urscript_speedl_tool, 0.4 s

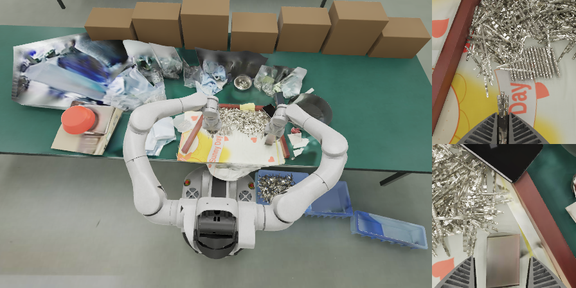R 341 1252 718, 7 98 19, 94 0 -34, 63. L -16 1185 708, 2 98 18, 100 -1 -9, 10. Camera 1317, 0 88 47, 100 0 0

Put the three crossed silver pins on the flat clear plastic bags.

speedl(in_tool([0.000, 0.000, 0.000, 0.00, 0.00, 0.00]), a=5) # right
rq_move(120) # right
speedl(in_tool([0.003, -0.020, 0.000, 0.01, 0.00, -0.02]), a=5) # left
rq_move(245) # left
